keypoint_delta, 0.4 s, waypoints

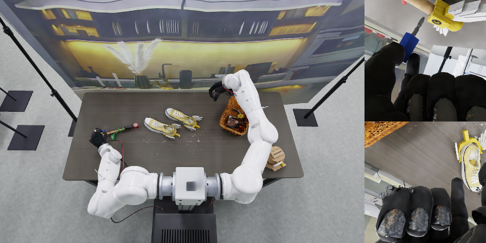R 216 1047 718, -36 77 -53, 17 -51 -84, 27, tips 2 -138 202, 5 -169 194, 2 -128 109, 15 -127 98, 24 -125 89. L -517 1246 578, 20 46 86, -95 -10 28, 10, tips -6 150 186, -2 161 180, -18 123 105, -6 123 92, 0 126 80. Camera 1347, 1 88 47, 100 -2 0

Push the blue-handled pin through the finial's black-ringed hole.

R501500500497503504498498497t500500500i501501499l500500500 L483508498502483507484479515t500500500i500500500r500500500l500500500
